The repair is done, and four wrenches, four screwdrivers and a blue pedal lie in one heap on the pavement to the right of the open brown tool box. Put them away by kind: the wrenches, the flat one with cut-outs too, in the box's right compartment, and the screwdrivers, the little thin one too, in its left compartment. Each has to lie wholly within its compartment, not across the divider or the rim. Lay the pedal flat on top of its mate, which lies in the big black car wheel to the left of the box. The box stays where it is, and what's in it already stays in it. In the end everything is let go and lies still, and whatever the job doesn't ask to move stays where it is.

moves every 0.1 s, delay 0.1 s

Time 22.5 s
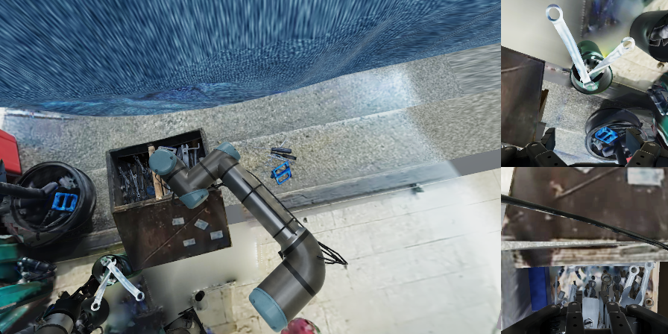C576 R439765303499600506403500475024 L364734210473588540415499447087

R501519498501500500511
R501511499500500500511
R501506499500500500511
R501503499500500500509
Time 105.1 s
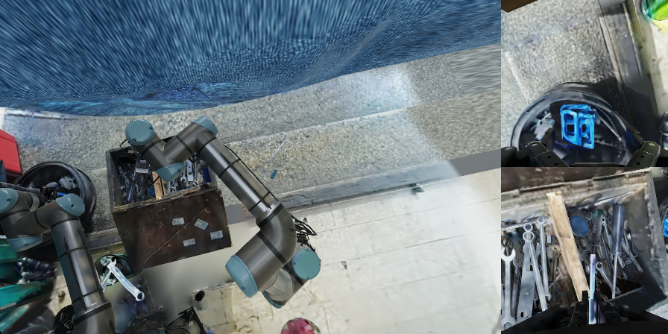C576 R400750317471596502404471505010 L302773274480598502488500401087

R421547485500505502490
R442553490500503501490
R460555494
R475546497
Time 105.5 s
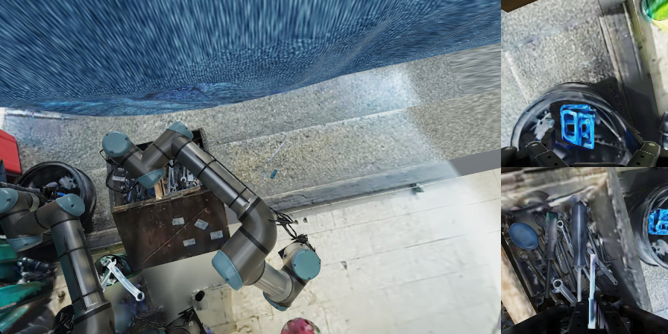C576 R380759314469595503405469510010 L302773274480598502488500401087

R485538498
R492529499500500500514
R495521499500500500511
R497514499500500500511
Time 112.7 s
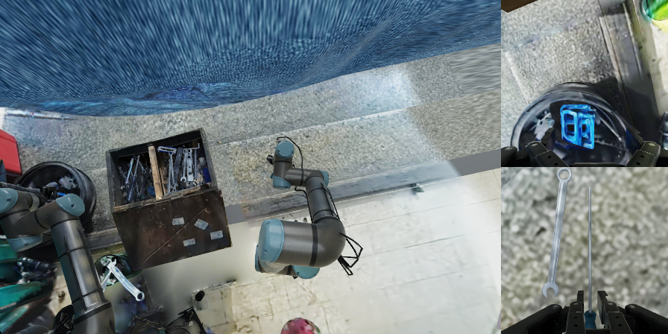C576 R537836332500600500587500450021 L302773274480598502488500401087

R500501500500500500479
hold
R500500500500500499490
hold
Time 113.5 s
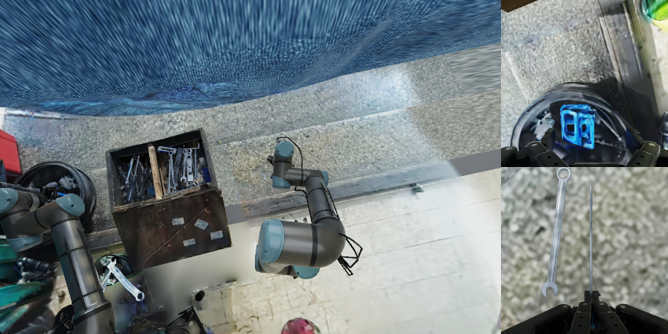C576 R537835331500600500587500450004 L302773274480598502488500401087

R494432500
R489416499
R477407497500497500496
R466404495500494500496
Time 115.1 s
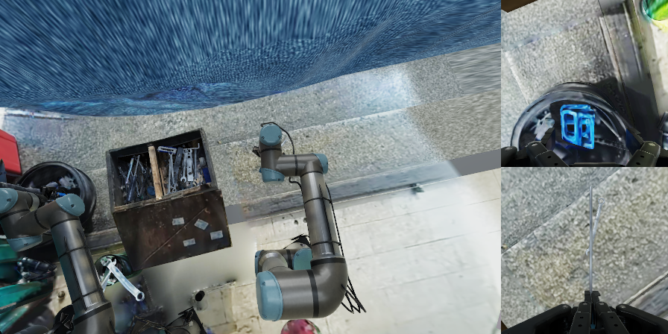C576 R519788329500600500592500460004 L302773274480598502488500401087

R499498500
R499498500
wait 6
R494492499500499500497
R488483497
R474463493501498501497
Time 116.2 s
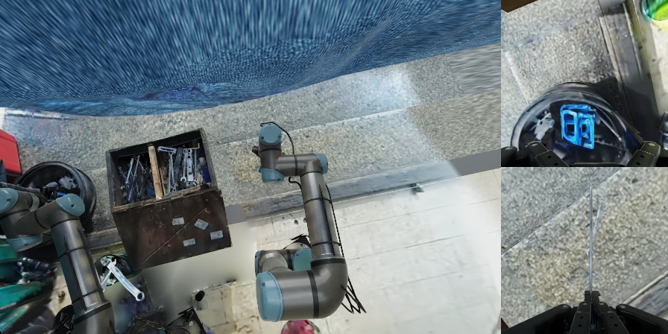C576 R519787329500600500592500460004 L302773274480598502488500401087

R461446490501497501497
R448432487501496502497
R438424484501495502497
R428424481501494502497
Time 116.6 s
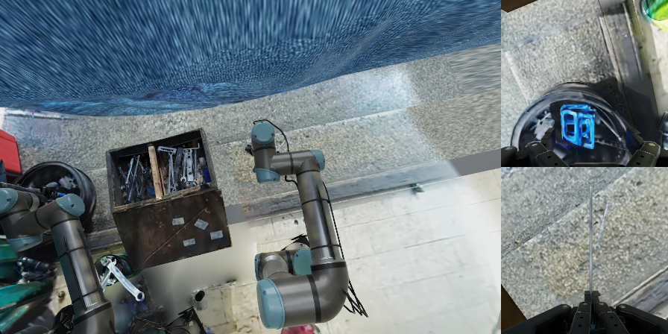C576 R510776327499600500592501462004 L302773274480598502488500401087

R421426479501494502497
R412436476500493502497
R406444475500493503497
R399458473500493503496
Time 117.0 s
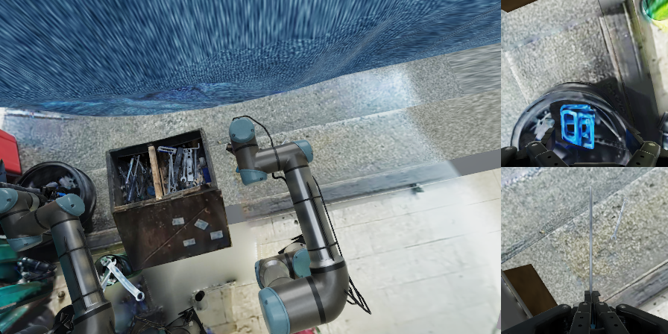C576 R489756322497600501595503468004 L302773274480598502488500401087

R395468472500492503497
R392481471501492503497
R390490471501492503497
R389497471501492503497
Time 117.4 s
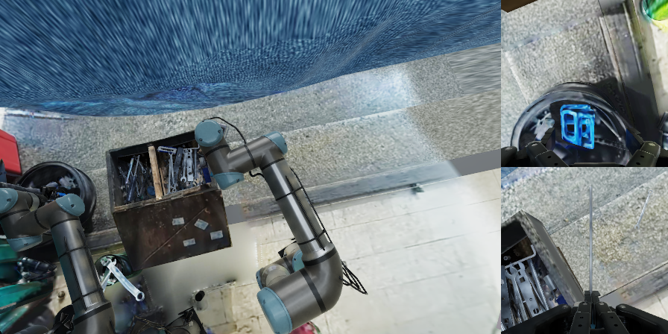C576 R467749316495600501596505473004 L302773274480598502488500401087

R388501471501492503497
R387504471500493502497
R387505471500493502497
R387506470500493502497
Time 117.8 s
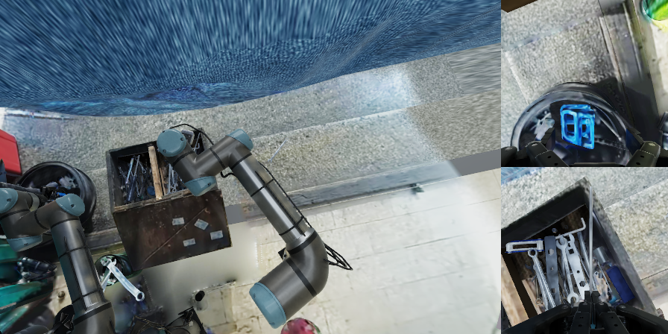C576 R437749308492600502598508480004 L302773274480598502488500401087

R388506470500494502497
R388508470500494502497
R389509470500495502497
R400521474500496501497
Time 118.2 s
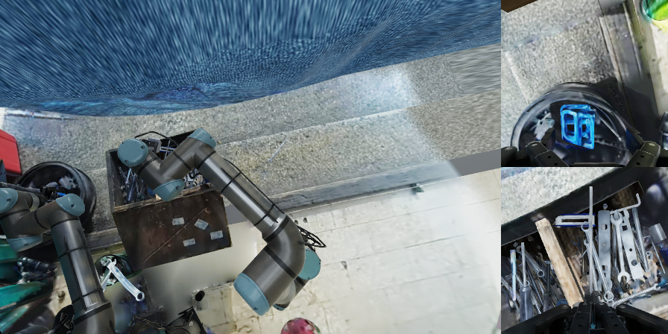C576 R413749302491600502598509485004 L302773274480598502488500401087

R411533476
R433542482
R452547488
R469542493
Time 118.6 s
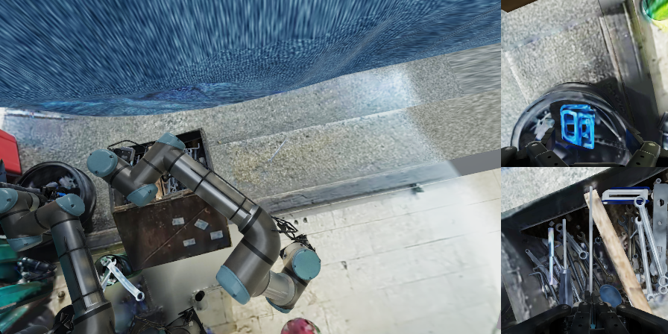C576 R392756297490599501599510487004 L302773274480598502488500401087

R481536496
R490528498500500500514
R495522499500500500511
R497515500500500500511
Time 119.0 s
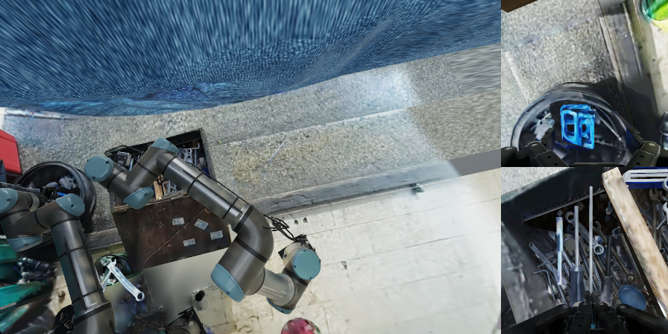C576 R386764295490599502599511487004 L302773274480598502488500401087

R499510500500500500511
R499507500
R500505500
R500503500
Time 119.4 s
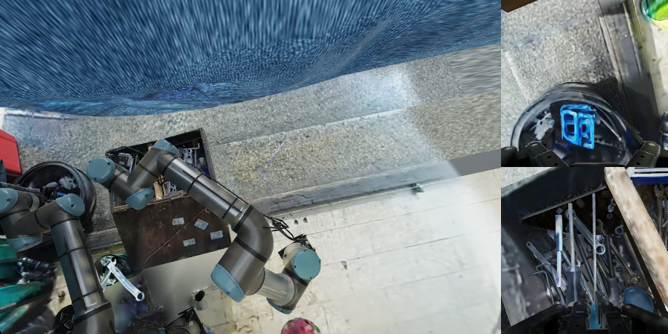C576 R385766295489599502599511487014 L302773274480598502488500401087

R500503500
R500502500
R500502500
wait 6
R501489500
R502477500
R511461503
R520448506
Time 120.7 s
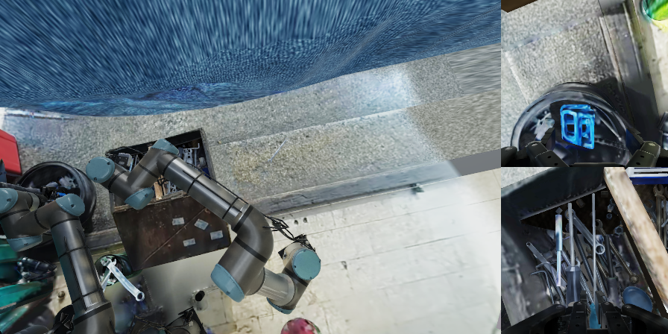C576 R386764295490599501599510487014 L302773274480598502488500401087

R541451514500501500500
R559456521500502500500
R578469529500504500500
R592480535500505499500
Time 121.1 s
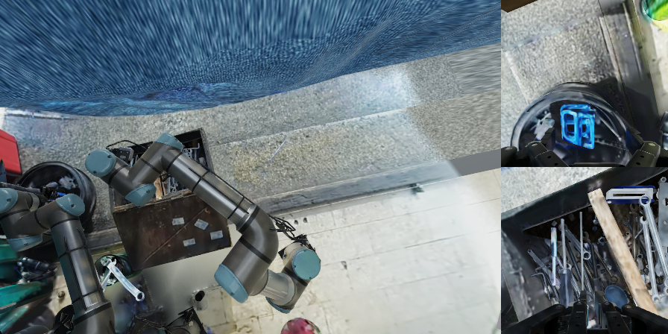C576 R394754298490599502599510487014 L302773274480598502488500401087

R601487538500506499500
R606491540500507499500
R608493541500508499500
R609494542500509498500
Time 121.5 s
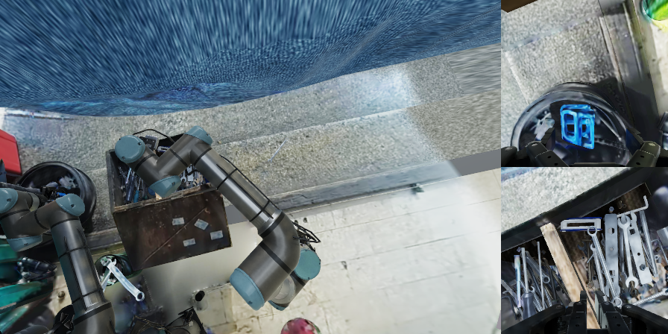C576 R417751307491600502598509482014 L302773274480598502488500401087

R610495542500510498500
R610495542499510498500
R611498542499511498500
R611501542499511498500
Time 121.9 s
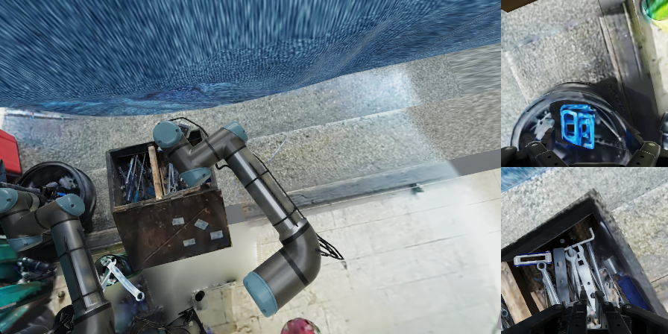C576 R443750318493600502596508474014 L302773274480598502488500401087

R610510541499511498512
R608518540500511498512
R605530539500512498512
R601540538500512498512
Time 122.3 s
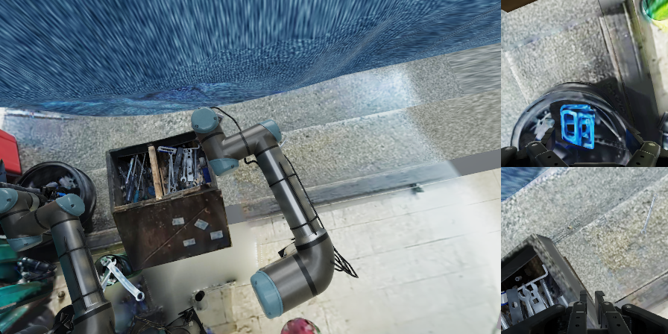C576 R469752328495600502594506465019 L302773274480598502488500401087

R596553536499512498500
R591563534499512498500
R585572532499511498500
R580578530499511498500
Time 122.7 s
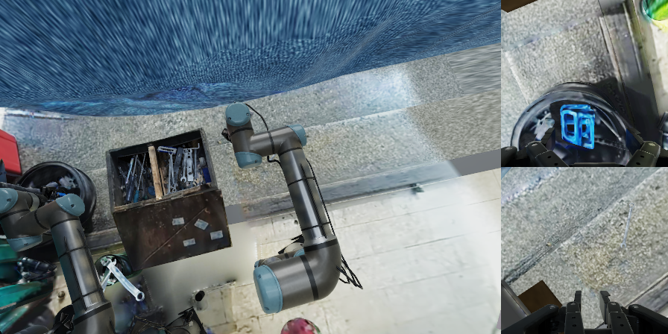C576 R493764338497600501590504456026 L302773274480598502488500401087

R577583528499510498500
R574586527499510498500
R573588527499509498500
R573588527499509499500
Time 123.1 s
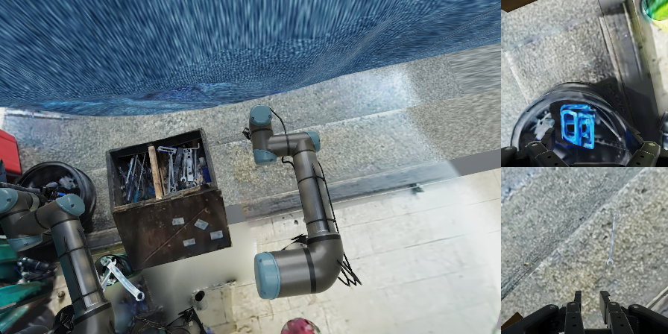C576 R511784345498600501585502448026 L302773274480598502488500401087

R569583525499508499500
R565579524499507499500
R553565519500505499500
R543552516500504499500
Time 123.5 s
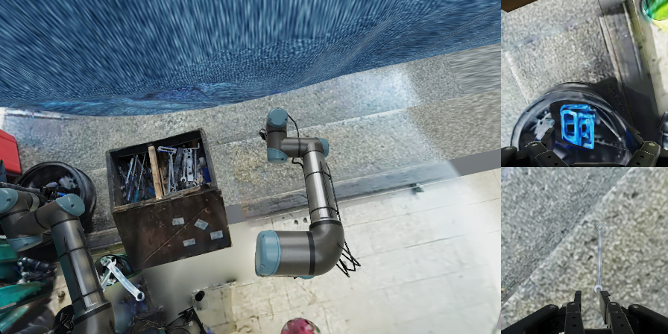C576 R528804352499600500582501442026 L302773274480598502488500401087

R531537511
R522526508
R514516505
R508509503
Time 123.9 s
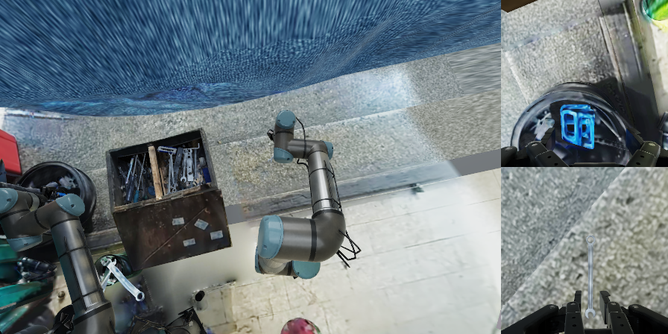C576 R536815355500600500580500440026 L302773274480598502488500401087

R505505502
R503502501
hold
hold
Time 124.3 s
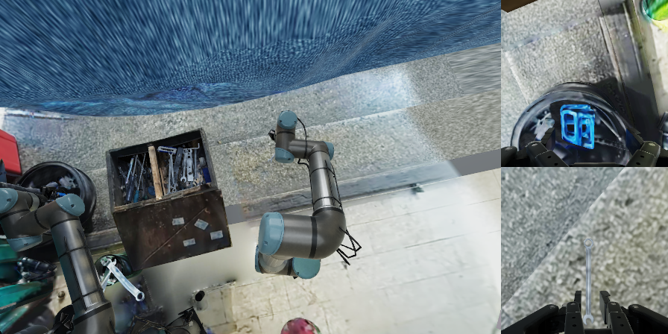C576 R538816355500600500580500440026 L302773274480598502488500401087

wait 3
R500508500
R499518500
R499535500
R499549500
R499551500
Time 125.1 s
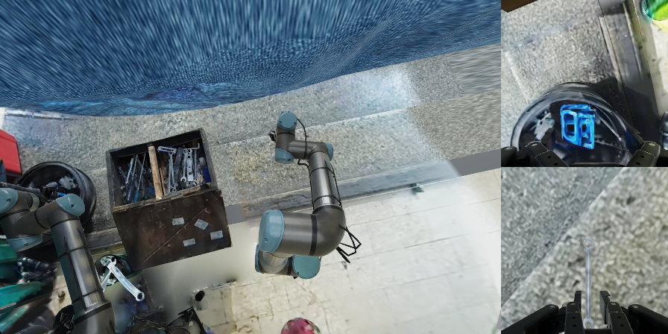C576 R538820355500600500580500440026 L302773274480598502488500401087

R499549500
R499539499
R500530499
R500521499
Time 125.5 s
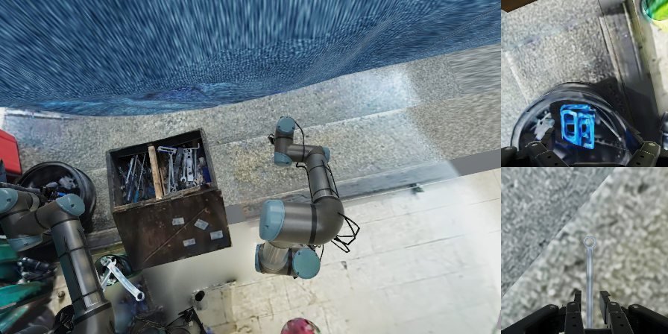C576 R538832355500600500580500440026 L302773274480598502488500401087

R500515500
R500510500
R500506500
R500504500500500500473
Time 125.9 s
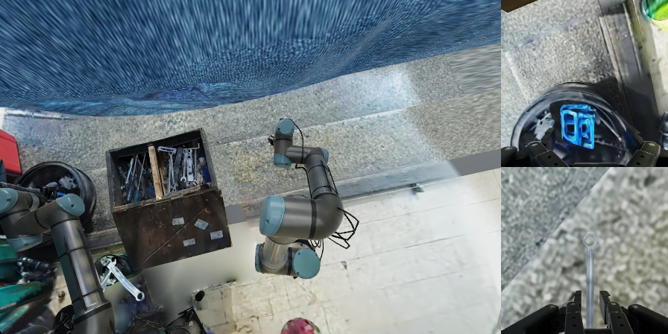C576 R538836355500600500580500440026 L302773274480598502488500401087

R500502500500500500473
R500501500500500500473
hold
R500501500500500500485
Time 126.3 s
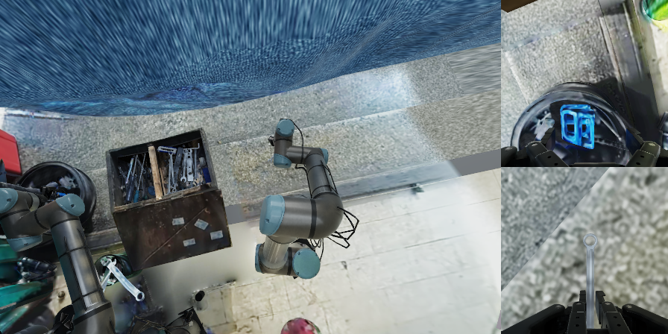C576 R538836355500600500580500440013 L302773274480598502488500401087

R500501500500500500490
R500494500500500500490
R499487500500500500490
R499469500
R499451501
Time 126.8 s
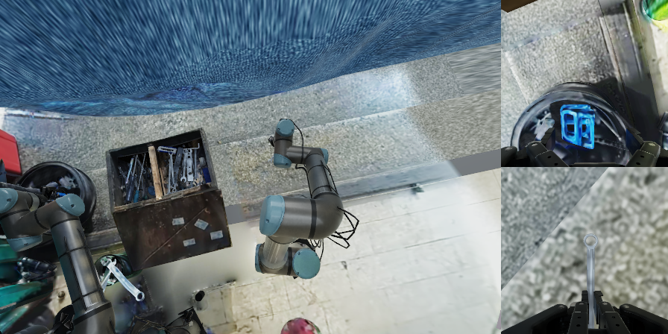C576 R538835355500600500580500440010 L302773274480598502488500401087

R494431499
R489415497
R478407492500493500490
R468403488500487500490
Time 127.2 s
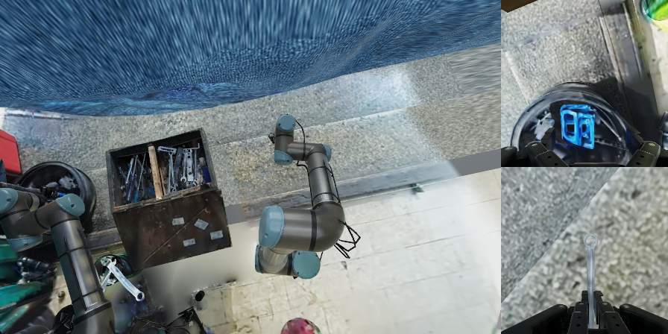C576 R537821355500600500580500440010 L302773274480598502488500401087

R462410485500482500490
R459419484500480500490
R464435486500483500490
R470448488500487500490
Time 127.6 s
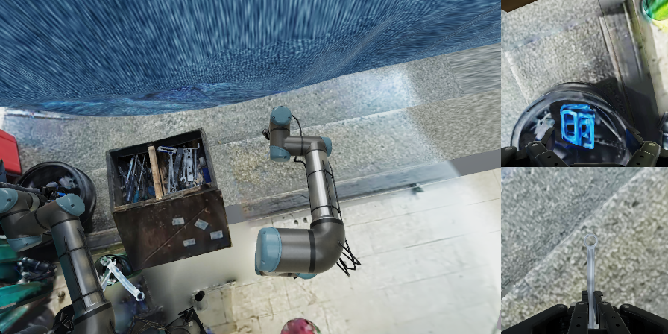C576 R529800352500600499587500451010 L302773274480598502488500401087

R478463491501491500490
R484473494501494500490
R489483496501496500490
R493489498
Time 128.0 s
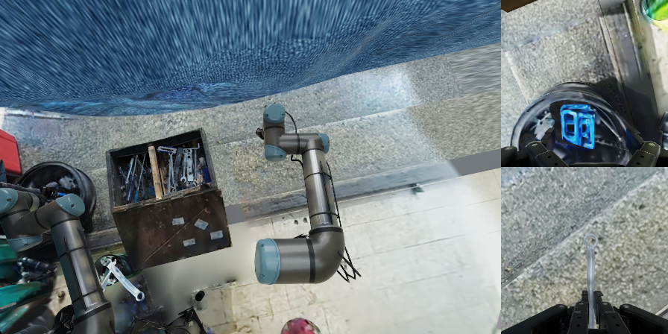C576 R523790349500600500591500459010 L302773274480598502488500401087

R496494499
R498496500
R499497500
R499497500
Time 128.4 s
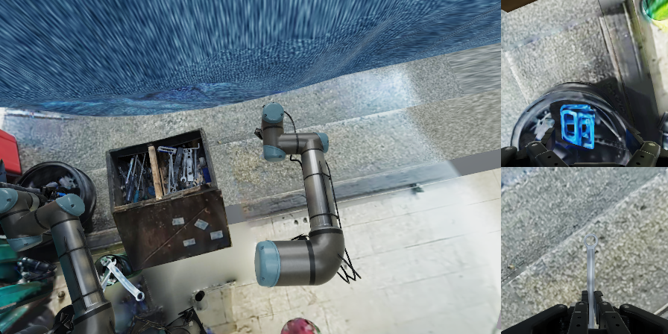C576 R521788349500600500592500460010 L302773274480598502488500401087

R499498500
R499498500
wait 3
R492491498
R484484495500498500490
R468467489500494500490
R453454484500491500490
R440441479500486500490
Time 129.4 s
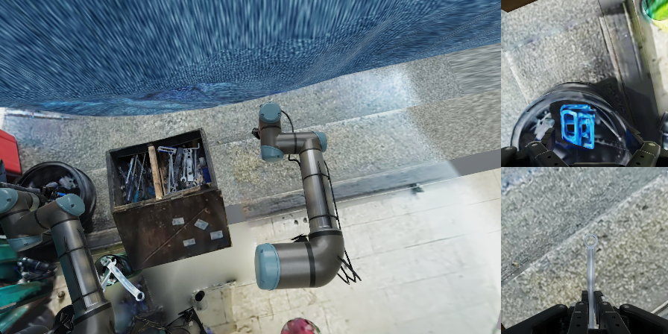C576 R518784348500600500593500462010 L302773274480598502488500401087

R430432476500483500490
R423430473500480500490
R418429471500477500490
R412435469500476500490
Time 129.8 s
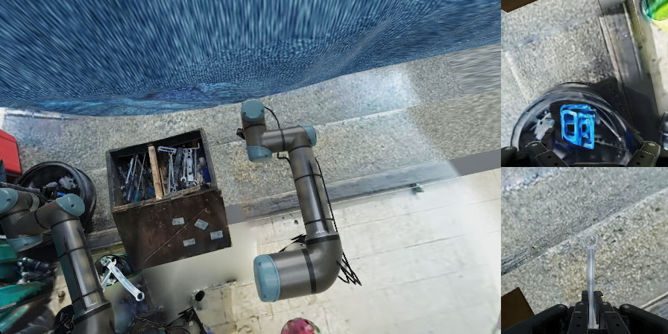C576 R502769343500600500597500475010 L302773274480598502488500401087

R408441467499475500490
R403454466499476500490
R399463464499476500490
R398479464500479500490
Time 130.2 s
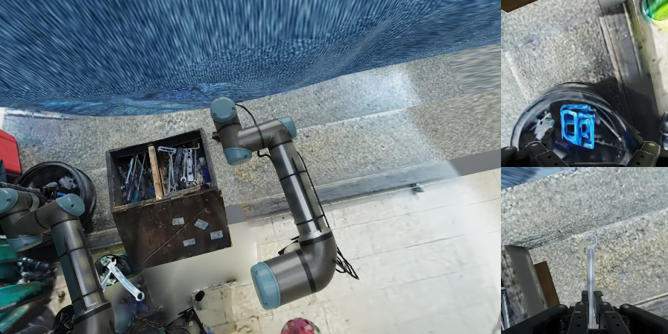C576 R480754335500600500600500495010 L302773274480598502488500401087

R398492464500481500490
R411513469500486500490
R424531473500490500490
R445542481500494500490
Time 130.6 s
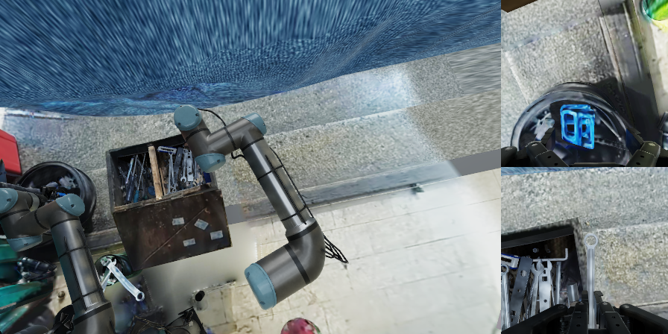C576 R456751327500600500599500511010 L302773274480598502488500401087

R462549487500497500490
R477545492
R487538495
R493529497499499500514
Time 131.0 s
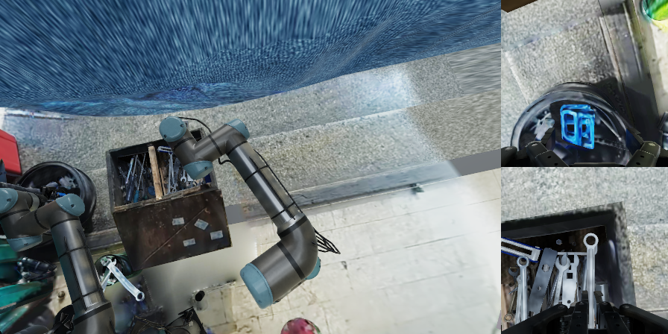C576 R445761323500600501599500515010 L302773274480598502488500401087

R497521499499500500511
R499514499499500500511
R499509500499500500511
R500506500500500500506
